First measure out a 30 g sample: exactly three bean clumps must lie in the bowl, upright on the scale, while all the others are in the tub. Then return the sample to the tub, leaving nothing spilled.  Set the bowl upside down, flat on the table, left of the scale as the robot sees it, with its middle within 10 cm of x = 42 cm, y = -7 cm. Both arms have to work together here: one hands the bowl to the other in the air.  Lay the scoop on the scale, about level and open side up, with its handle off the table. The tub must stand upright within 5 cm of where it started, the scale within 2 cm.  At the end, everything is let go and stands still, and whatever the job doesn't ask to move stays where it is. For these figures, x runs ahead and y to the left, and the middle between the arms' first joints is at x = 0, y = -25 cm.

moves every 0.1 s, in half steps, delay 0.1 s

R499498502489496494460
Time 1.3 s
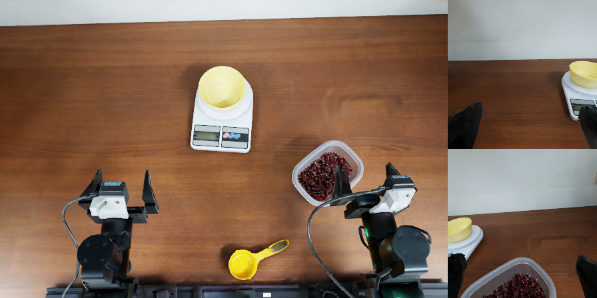C570 R565679308490512599599510509094 L445681304496513599600499505095

R498498504480492492460
R489498508463482481478
R481482510456470473495
R466484514448458466500
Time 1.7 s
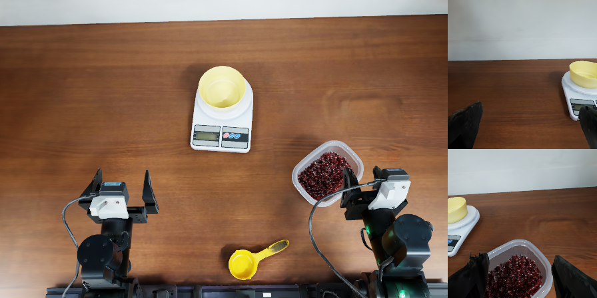C570 R565686308488534593599507510052 L445681304496513599600499505095

R456486515445450463500
R462486521447450459500
R471488526448454457500
R478490529448456457500
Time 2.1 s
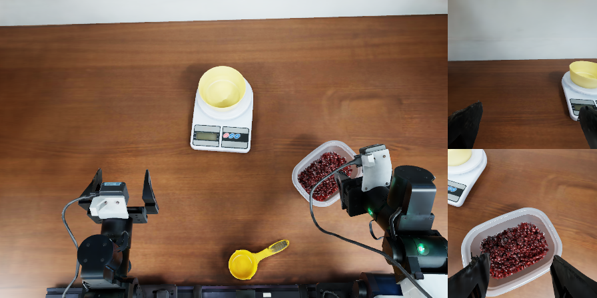C570 R561690307479573565595500531050 L445681304496513599600499505095

R483494534447456455500
R484496535448458457500
R485498537448458457500
R490510537454462463500
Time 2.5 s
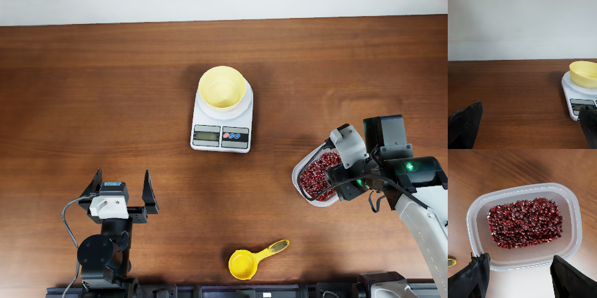C570 R557694308486596522585500553050 L445681304496513599600499505095

R493524539460466468500
R497536528477478479500
R499540520493486487500
R500520513503492495500
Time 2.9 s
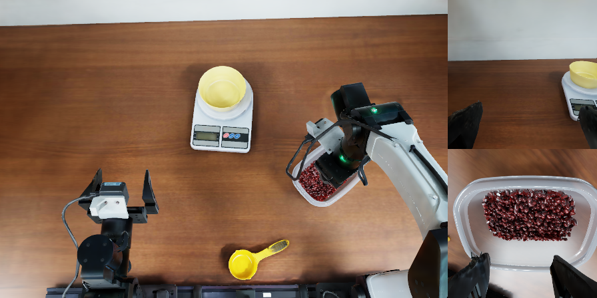C570 R556700310499600496576503564050 L445681304496513599600499505095

R501510507504494497500
R499508502499494497500
R498504504
R497504505
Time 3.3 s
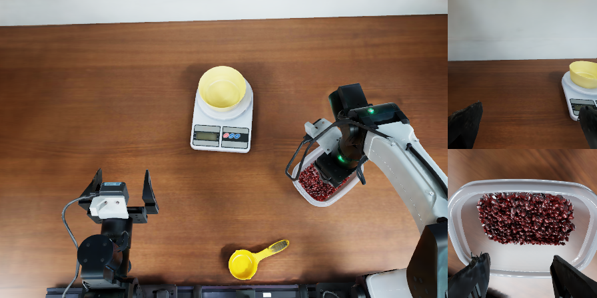C570 R556702311500600497575502566050 L445681304496513599600499505095

R497504505
R497502505
R497500505
R499498506
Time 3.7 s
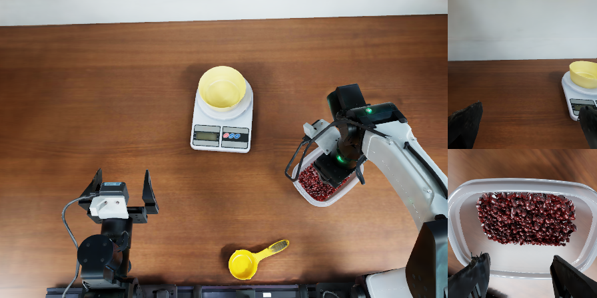C570 R556702311501600496574502567050 L445681304496513599600499505095

R499498506
R500498504
R499496506
R498496504
R498496504
R498510508503502499500
R497524510
R495546509500504500500
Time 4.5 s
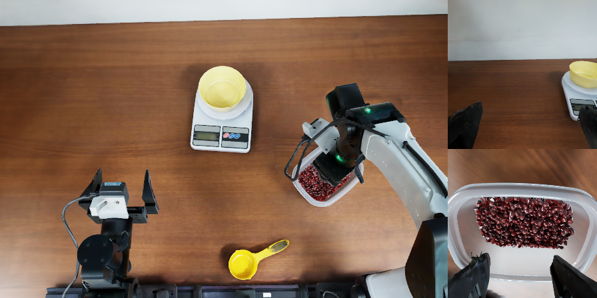C570 R556703313501600498574500567050 L445681304496513599600499505095

R498562499496506500500
R501566485492506498500
R503558477489506499500
R505548478492506498500
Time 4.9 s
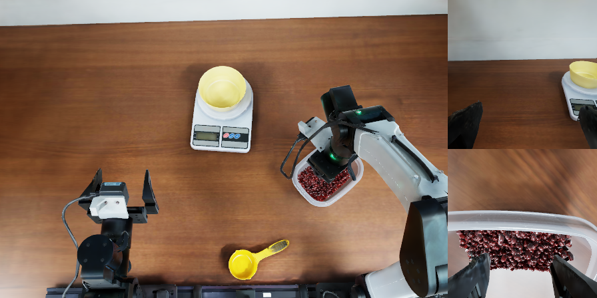C570 R555711316501600501574499567050 L445681304496513599600499505095

R504546479492506498500
R505534478492506498500
R508526472490506497500
R510522472490506497500
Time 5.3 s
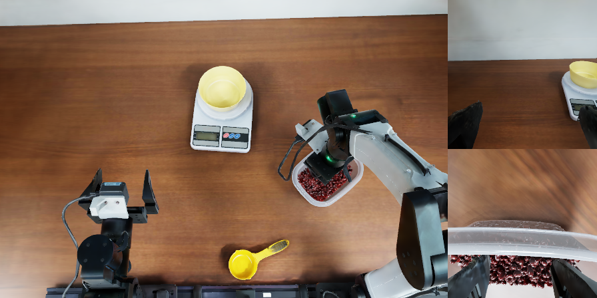C570 R554715317500600501574499567050 L445681304496513599600499505095

R507516477492506498500
R508514480494506499500
R507514481494506499500
R506510485496504500500
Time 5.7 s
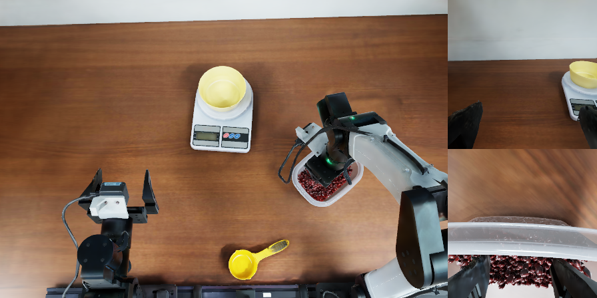C570 R555716315501600499574500567050 L445681304496513599600499505095

R505506491
R505506491496502498495
R502506492498502499495
R502506492498502499492
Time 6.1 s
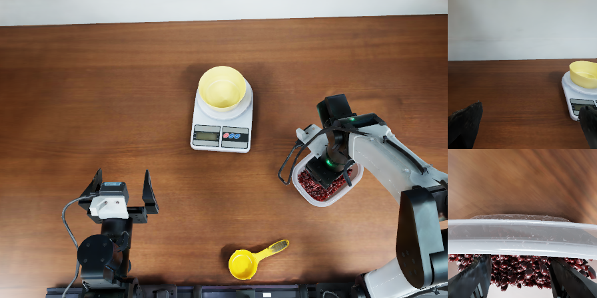C570 R555717314501600499575500566047 L445681304496513599600499505095

R503504495498500499492
R499460511505500503492
R494418524512500504492
R486374531513500505495
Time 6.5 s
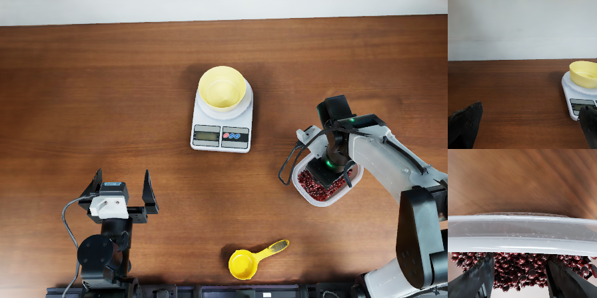C570 R555716313502600496576501565042 L445681304496513599600499505095

R474340550520500506506
R467376551516500504500
R464430540510498503500
R473468522
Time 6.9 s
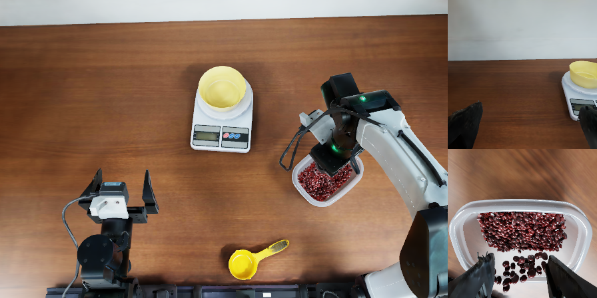C570 R553700316502600497576501565042 L445681304496513599600499505095

R484482519
R489478517
R488476519506498501500
R488474519508498502500
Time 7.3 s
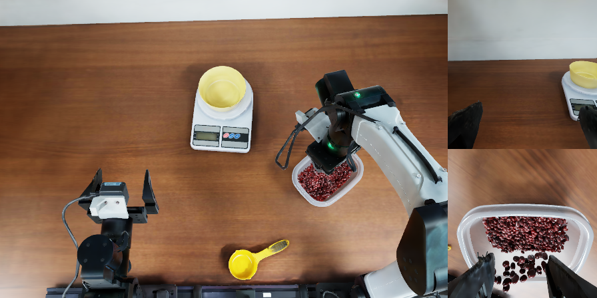C570 R552699316502600495576502565042 L445681304496513599600499505095

R488476519508498502500
R493482514505498503500
R495488509
R498492504
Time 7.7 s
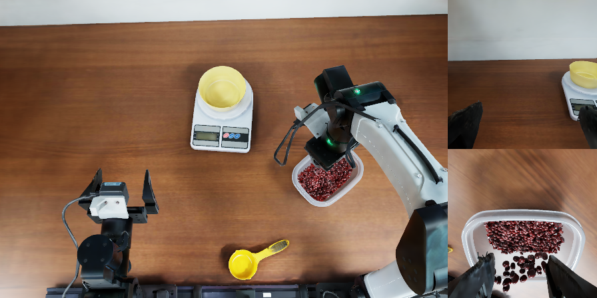C570 R551697318502600498576500565042 L445681304496513599600499505095

hold
hold
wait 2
R482498518505500503500
R466498536511500506500
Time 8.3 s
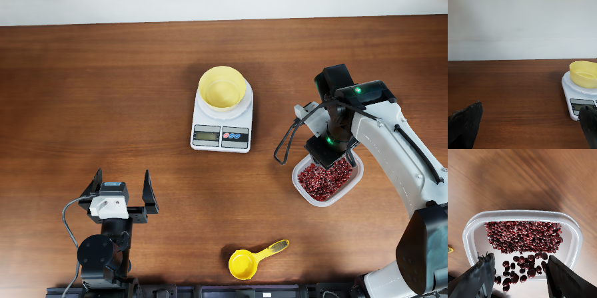C570 R551696318501600498576500565042 L445681304496513599600499505095

R431500559512500511500
R405504575513502514500
R385504587512504515500
R378502592514506516500
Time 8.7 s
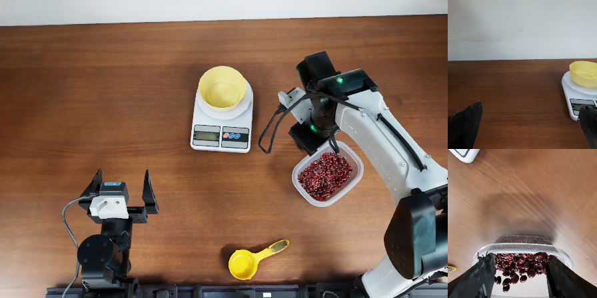C570 R540696329498600506574498567042 L445681304496513599600499505095

R375502598516506517500
R377502598516508517500
R382506594513508514500
R386508590512508511500
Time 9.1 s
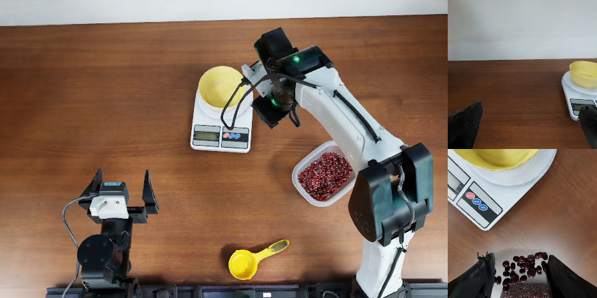C570 R519695346490598516574496567042 L445681304496513599600499505095

R393516584512508508500
R400522585512508508500
R430568561507508504500
R460612538502508501500
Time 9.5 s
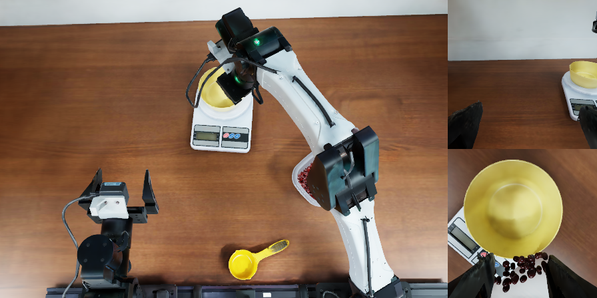C570 R500696361484596524574496567042 L445681304496513599600499505095

R488608514499506497500
R505594496494506495500
R510562489494504495500
R509542491496504495500
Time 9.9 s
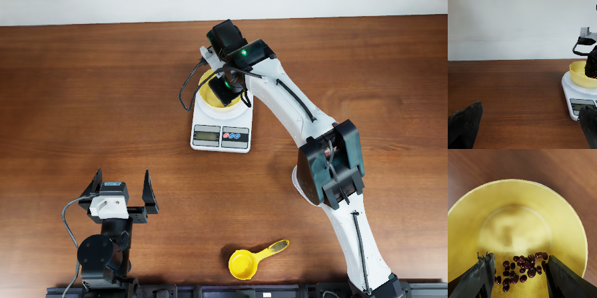C570 R495708365482595527575495566042 L445681304496513599600499505095

R507532490496504495514
R506526492496504495510
R505496496496504498500
R502466501498504499500
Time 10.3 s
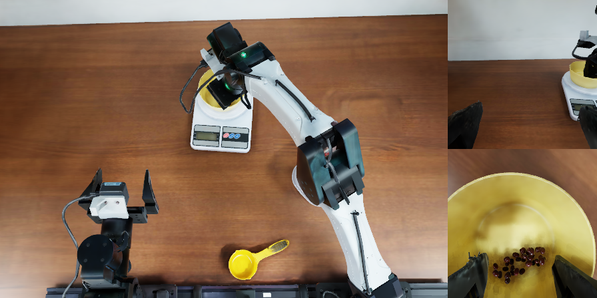C570 R496710364483595527575495566053 L445681304496513599600499505095

R532436490496506498500
R559416481496508498500
R592432448492506498495
R610432431494506499495
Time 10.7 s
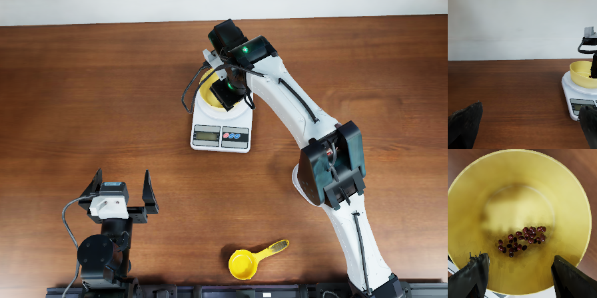C570 R500705359487597520576497565051 L445681304496513599600499505095

R626448414492504498492
R626470401488500496492
R628486384481498493492
R629492377480496492492
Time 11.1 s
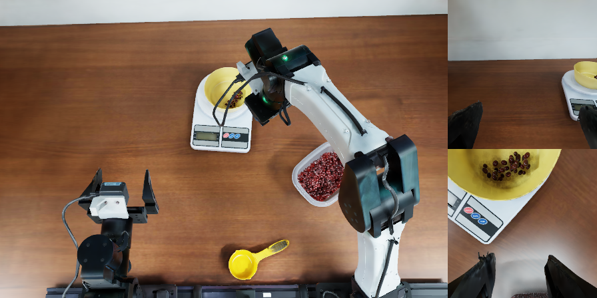C570 R521699344492599513578498562040 L445681304496513599600499505095

R634490380480496490492
R638490385482496486493
R612512400483492489500
R585536414482490491500
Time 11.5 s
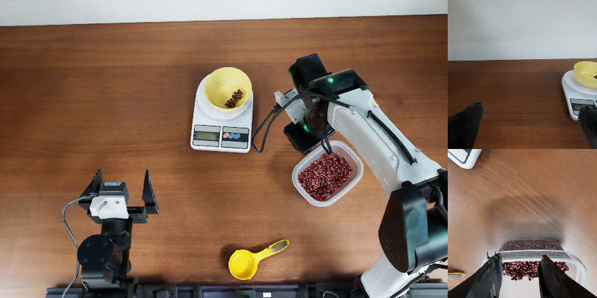C570 R542698325499600501579500562029 L445681304496513599600499505095

R548538451491490495500
R523528485503490499500
R512508504508494502500
R513498497
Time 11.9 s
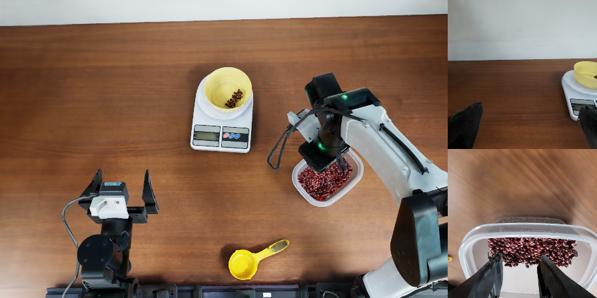C570 R548704317501600496576502565028 L445681304496513599600499505095

R513496496
R512496495
R512496495
R512496495
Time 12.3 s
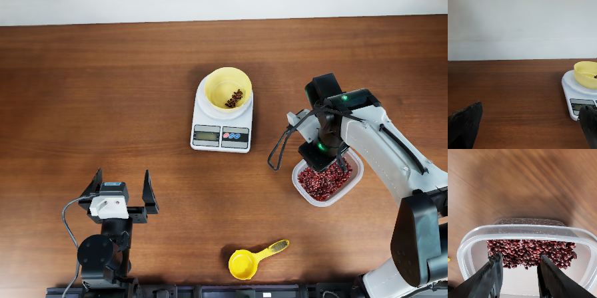C570 R548704317501600496576502565028 L445681304496513599600499505095

R510496498
R507498499
hold
hold
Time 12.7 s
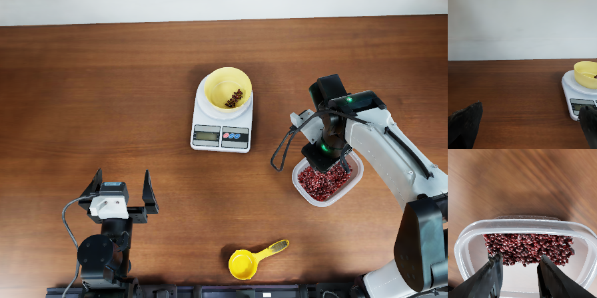C570 R550704317501600497576501565028 L445681304496513599600499505095

hold
hold
R502528496496502498500
R505556494493502496500
R506566492493504496500
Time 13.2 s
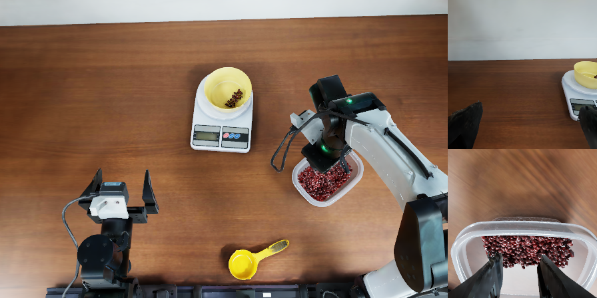C570 R550705317501600499575500566028 L445681304496513599600499505095

R507568490492504498500
R505556491494504499500
R504546493496502500500
R501532494
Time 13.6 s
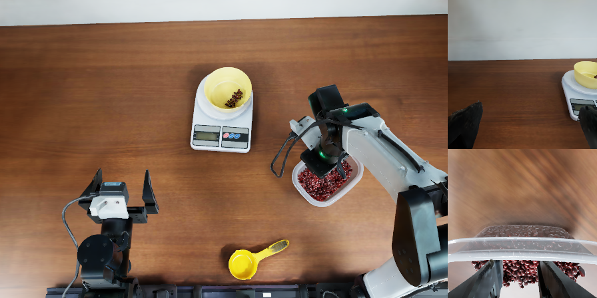C570 R551713318501600500576499565028 L445681304496513599600499505095

R500524491492502498500
R499520493492502498500
R499520493492502498500
R499520493492502498500
R499520493492502498500
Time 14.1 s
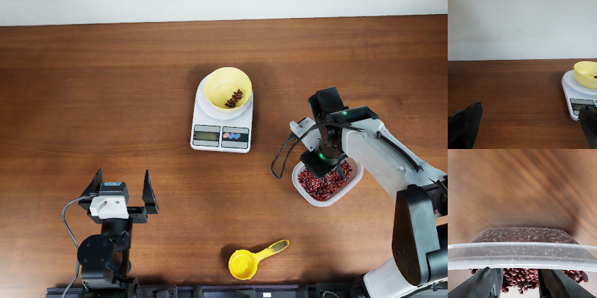C570 R551714317501600500576499565028 L445681304496513599600499505095

R498514495
R499508497
R498504499500502500495
R497502501500502500495
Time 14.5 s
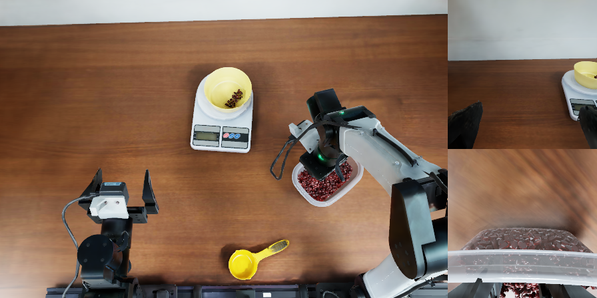C570 R551716317501600497576501565027 L445681304496513599600499505095

R497500501500500500492
R500500500500500500492
R495458513505500503492
R492414525513500505492
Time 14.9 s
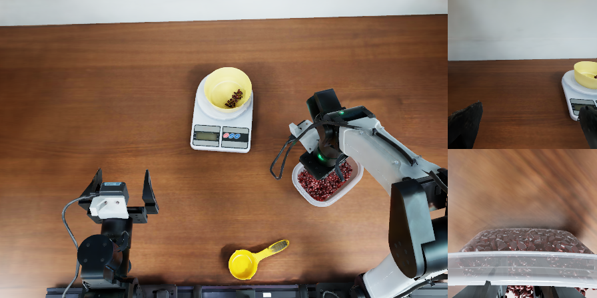C570 R551716316502600497577501564019 L445681304496513599600499505095

R476374533515498506495
R459346540520494506495
R463388537513498505506
R471442530505502503500
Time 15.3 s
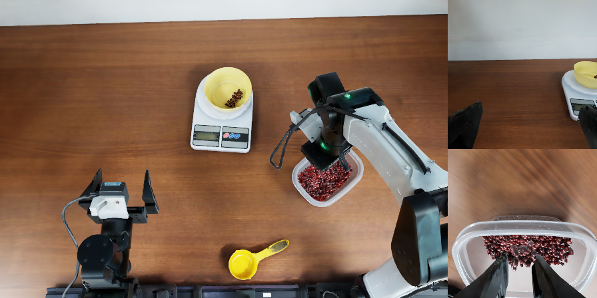C570 R549702319502600497576501565019 L445681304496513599600499505095

R487476516
R490488511
R491488509
R490484511
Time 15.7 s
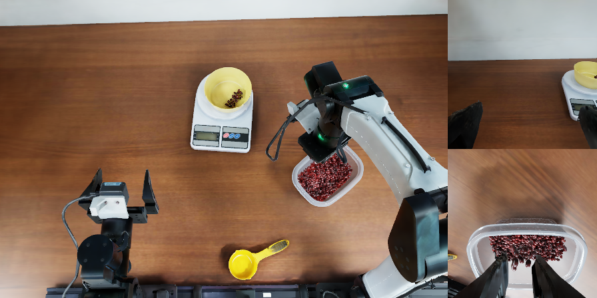C570 R547699320502600496577501563019 L445681304496513599600499505095

R490484511
R492488507
R494494503
R497496501
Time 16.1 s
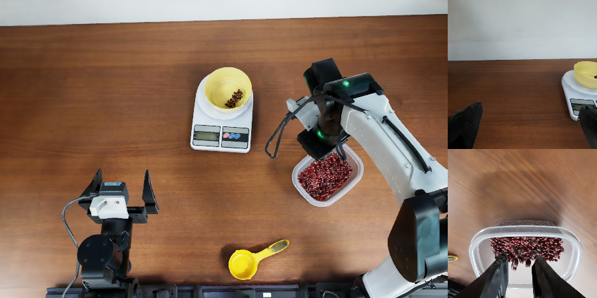C570 R547697321502600498577500563019 L445681304496513599600499505095

R497496501
hold
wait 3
R485498517505500503500
R466498534510500507500
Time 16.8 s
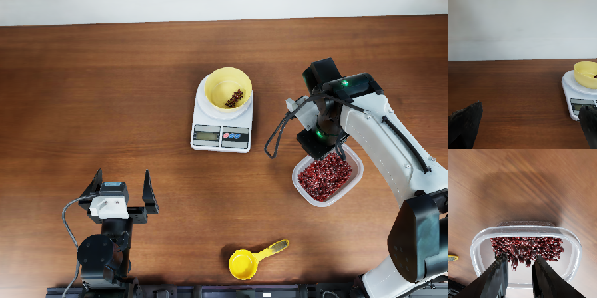C570 R546696322501600498577500564019 L445681304496513599600499505095

R437500557512500511500
R414502575515500515500
R393502589518500518500
R386502594518502518500
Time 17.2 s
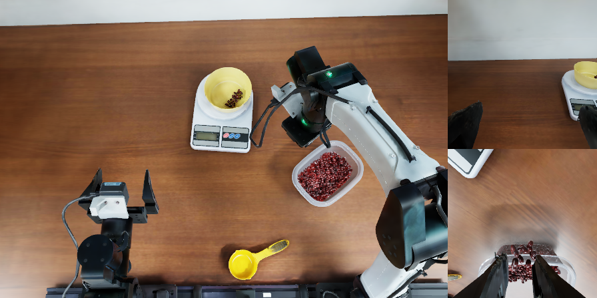C570 R536696332497600507576498565019 L445681304496513599600499505095

R383500599520504517500
R385502600520504517500
R389502600519504516500
R391502601519504515500
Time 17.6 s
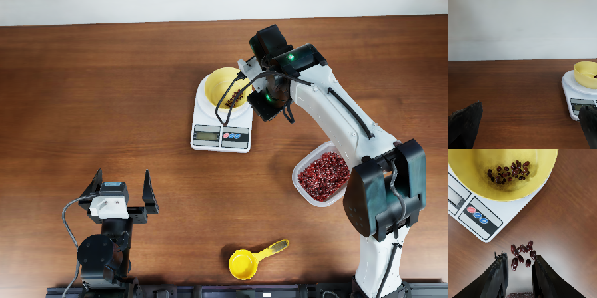C570 R516695349488597519576496565019 L445681304496513599600499505095

R399510594517504511500
R407518585516506508500
R436564559509506505500
R461606541504506502500
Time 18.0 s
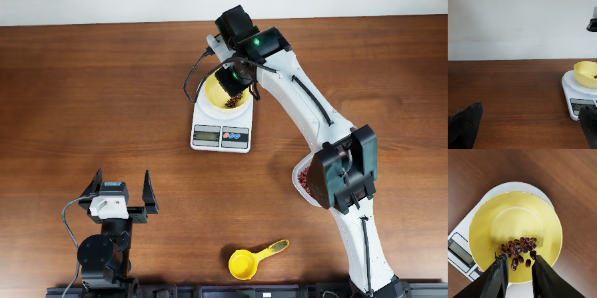C570 R498696365480594530576495565019 L445681304496513599600499505095

R487600520
R505582503496504495500
R512556495497502494500
R512536495
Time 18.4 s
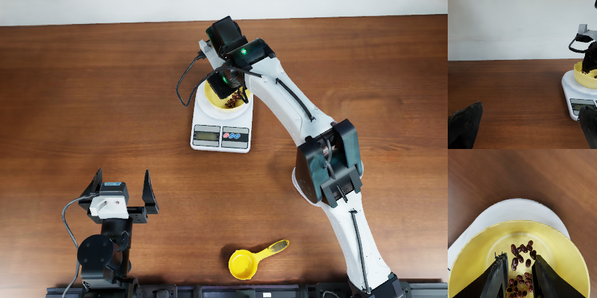C570 R493707369479592532577496564019 L445681304496513599600499505095

R512524495498502495514
R509520496497502496510
R507492499499502497500
R504468505
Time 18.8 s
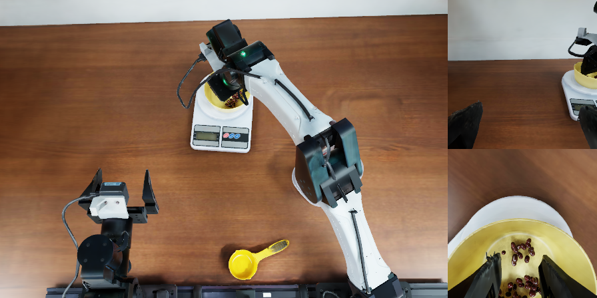C570 R493709369479593532577496563030 L445681304496513599600499505095

R512440506500508500500
R515420519503514504500
R547448504489538508505
R569476497478560511505
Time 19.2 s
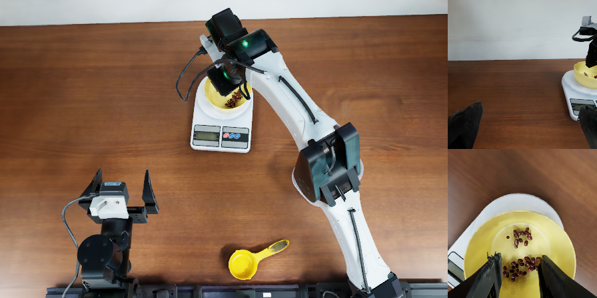C570 R495700367481594530579497561030 L445681304496513599600499505095

R585500483467578517500
R588494482465590520500
R573484481468592522500
R555474481472590524500
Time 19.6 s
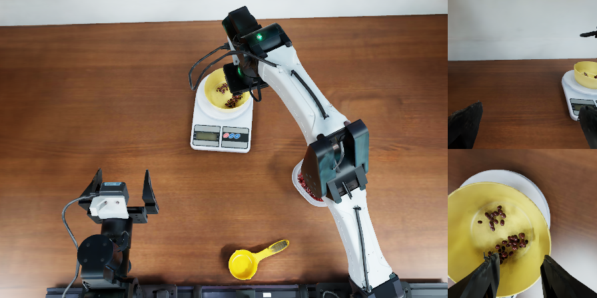C570 R506703365487597519596507528034 L445681304496513599600499505095

R533474483481572519500
R522476489485556515500
R514474491493536510500
R511472497498522508500
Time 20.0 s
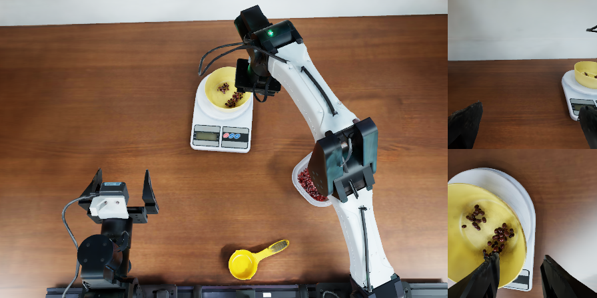C570 R510703362487598513599514494034 L445681304496513599600499505095

R510472503501512507500
R511472501502506505500
R512472504502504505500
R512472504503504504500
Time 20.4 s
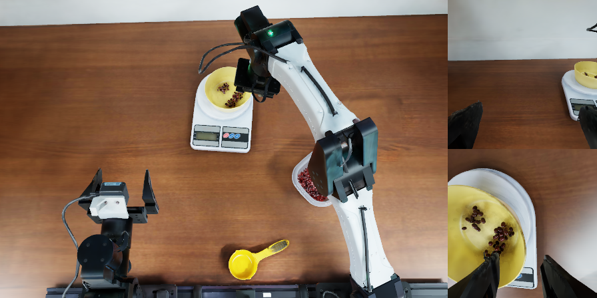C570 R510703362486598512598515488034 L445681304496513599600499505095

R512472504504504505500
R507476504504502505500
R504486502
hold
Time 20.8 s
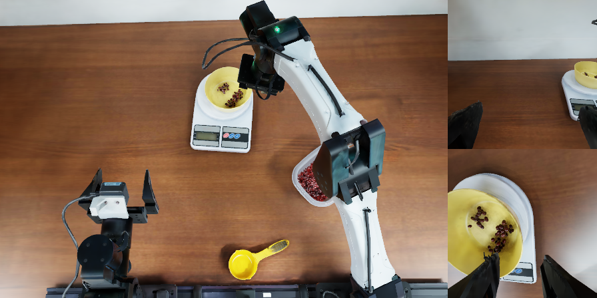C570 R512699362485598514598517486034 L445681304496513599600499505095

R498514499
R500514500
R500514500
R501514498
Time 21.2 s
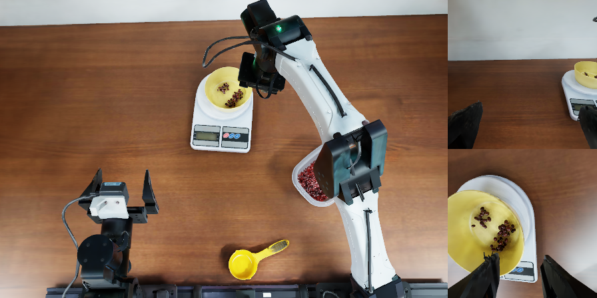C570 R511698362484598514597518486034 L445681304496513599600499505095

R501512498
R501512498
R500508500
R500508500
R500508500
R494536508
R488564514501500498500
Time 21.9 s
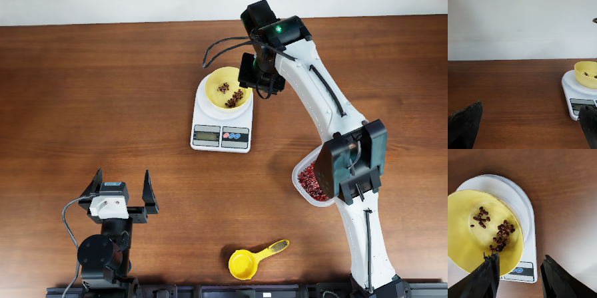C570 R511698362484598515597518486034 L445681304496513599600499505095

R492576507
R500576491491500495500
R501546489493500496500
R498522495
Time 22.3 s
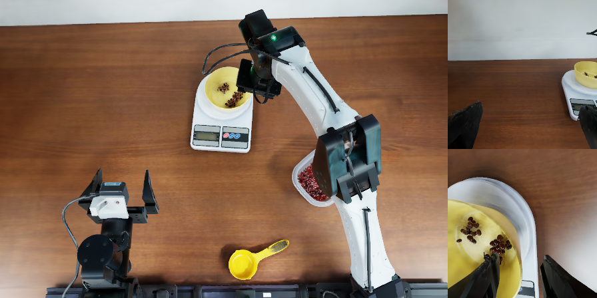C570 R511708364484598515597518486034 L445681304496513599600499505095

R496512498
R496510498
R496510498
R496510498
R496510498
R498508499
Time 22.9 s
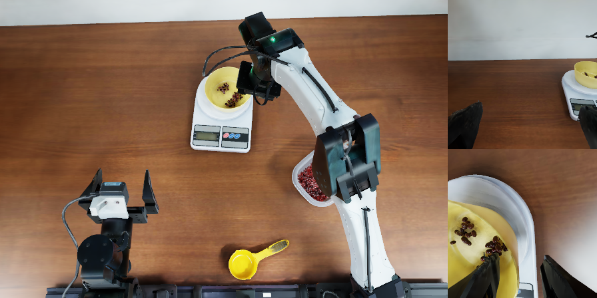C570 R511709364484598514597518486034 L445681304496513599600499505095

R500504500500500500466
R500500500500500500466
R499502497498500499490
hold
